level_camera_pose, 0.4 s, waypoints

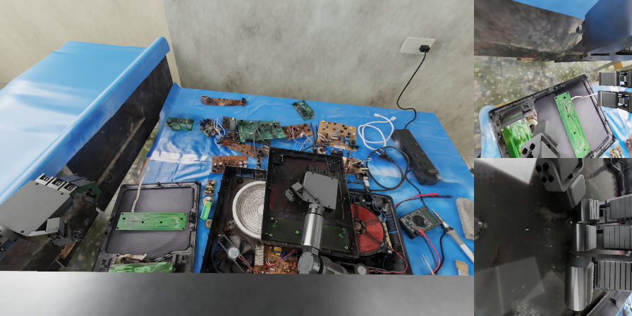R 225 689 408, -17 93 33, -76 9 -64, 0, tips -62 -85 119, -59 -90 114, -31 -92 92, -6 -90 64. L -412 546 241, 0 100 -5, -18 5 98, 78, tips -58 69 138, -74 156 130, -52 182 130, -11 105 32. Base. Camera 761, -1 78 62, 100 1 0
R556672352483593533424509436000t500500500i500500500m500500500r500500500 L397637310500600495482505598078t500500500i500500500m500500500r500500500 B500500500

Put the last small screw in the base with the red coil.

R556673352482593533425508435000m500500499 L397637310501600495483505598078i500499500m500499500
